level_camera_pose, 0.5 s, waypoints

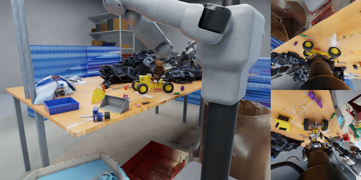R 196 144 1221, -85 50 -16, 16 -5 -99, 48. L 146 209 1142, 0 72 69, -93 25 -26, 0. Camera 295, 0 23 97, 100 0 0
R549536555415550484516495401048 L536552536500572569407525474000

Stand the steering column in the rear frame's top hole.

R549538555415550484516495401005 L536552535500572569407525473000
